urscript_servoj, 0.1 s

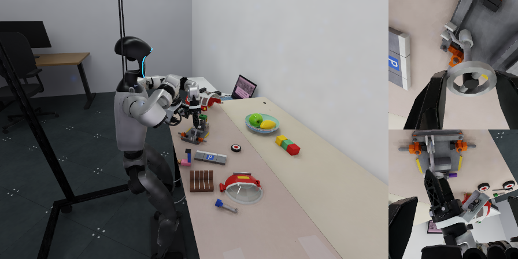R joints -91 -95 44 -35 -36 -73 20, 178 -84 191, 27 49 -83, -78 62 11, 81. L joints -90 40 -76 19 16 -52 -55, 278 -9 74, 1 -37 -93, 22 91 -36, 42. Camera 69 -845 587, 20 83 -53, 97 -23 0
servoj([-1.5797, -1.6542, 0.7662, -0.6108, -0.6202, -1.2808, 0.3528]) # right
rq_move(3) # right
servoj([-1.5644, 0.7030, -1.3301, 0.3261, 0.2855, -0.9082, -0.9679]) # left
rq_move(125) # left

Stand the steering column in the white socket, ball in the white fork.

rq_move(0) # right
servoj([-1.5707, 0.7029, -1.3478, 0.3092, 0.2271, -0.8384, -1.0177]) # left
rq_move(93) # left
